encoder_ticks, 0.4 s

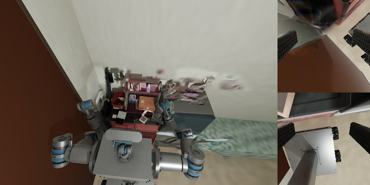R joints 148 -80 -119 -96 41 134 52, 394 -211 94, 12 0 -99, -16 -99 -1, 92. L joints 46 100 73 111 -158 134 70, 406 388 121, 27 -2 -96, -68 -71 -18, 93. Camera -123 -63 1204, 64 3 -77, 8 -100 3
3737,1137,692,957,2514,3570,2642,92,2574,3186,2883,3313,245,3575,2846,93

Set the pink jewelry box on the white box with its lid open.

3768,975,564,1058,2365,3532,2881,93,2574,3186,2883,3313,245,3575,2846,93
